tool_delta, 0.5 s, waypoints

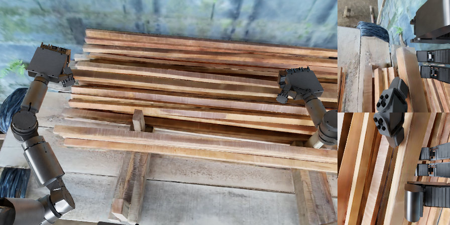R 469 839 593, -11 99 11, -44 5 -90, 32, tips -58 -69 134, -65 -108 131, -40 -121 127, -6 -90 63. L -399 739 614, -8 99 11, -34 -13 93, 29, tips -56 90 120, -62 129 122, -34 142 123, -11 105 32. Camera 1041, 0 86 51, 100 0 0

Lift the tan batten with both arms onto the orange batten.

R505695459506504506468t500500500i500500500r500500500 L616407514500491506471t500501499i500500500m500500500r500500500
